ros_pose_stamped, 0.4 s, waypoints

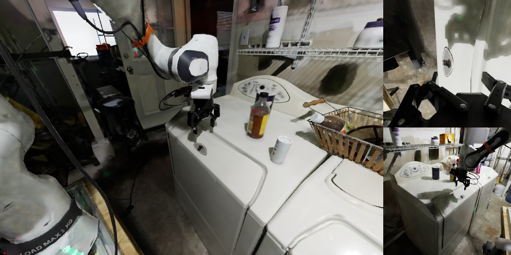R 518 -82 30, 0 0 -100, 96 -27 0, 88. Camera 112 -386 356, 62 58 -52, 66 -75 -4
pose: {position: {x: 0.5181, y: -0.0815, z: 0.0296}, orientation: {x: -0.795, y: -0.606, z: 0.002, w: 0.001}}
gripper: {position: 0.0884}

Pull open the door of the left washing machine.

pose: {position: {x: 0.5222, y: -0.0853, z: -0.0144}, orientation: {x: -0.795, y: -0.606, z: 0.002, w: 0.001}}
